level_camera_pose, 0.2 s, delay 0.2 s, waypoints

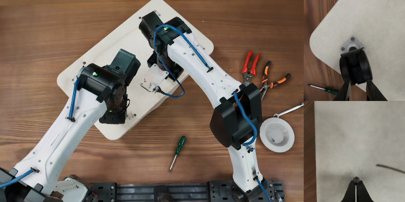R 39 770 336, 1 100 2, -80 0 59, 2. L -107 711 198, -4 100 7, 2 -6 100, 16. Camera 909, -1 95 30, 100 1 0
R510692334501600502420500559002 L473678300496600507502494600016

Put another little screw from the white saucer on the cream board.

R509694333501600501418500558000 L473677299496600507503493600016
